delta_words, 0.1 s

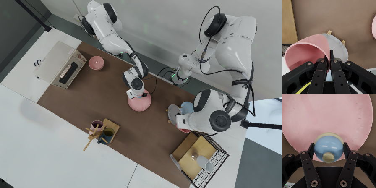R -13 897 189, 4 100 1, -95 3 30, 66. L 263 680 -39, 0 100 -6, -70 5 71, 6. Camera 967, 0 98 22, 100 0 0

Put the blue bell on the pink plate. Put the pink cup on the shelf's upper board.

R down 22 near 31 cw 1 tipleft 2 close 40 L right 37 up 2 near 41 tipaway 1 cw 1 tipright 3 close 6
